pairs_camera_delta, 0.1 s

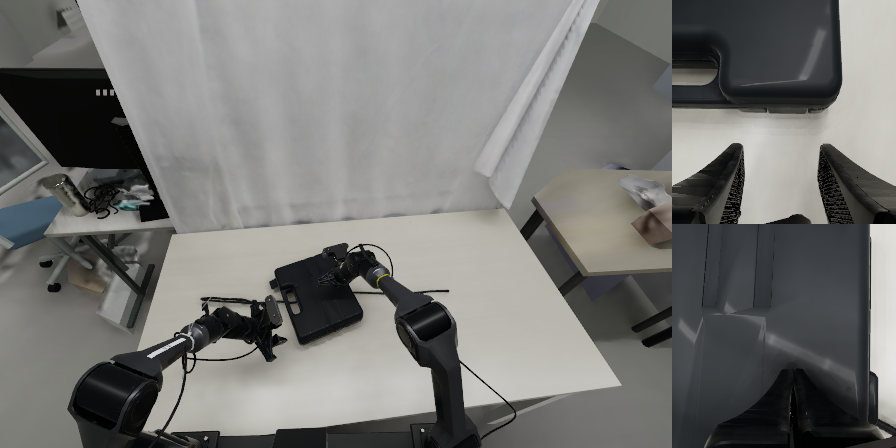R -6 182 985, -33 38 87, 88 -20 42, 0. L -162 312 866, 49 38 79, 42 69 -59, 43. Camera 939, 1 -66 -76

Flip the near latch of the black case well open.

R: position x=+4 y=+9 z=+4 rotation rx=-1.5 ry=+0.5 rz=-0.4 | L: position x=+2 y=+3 z=-1 rotation rx=-0.2 ry=+0.3 rz=+0.3 grip=+1
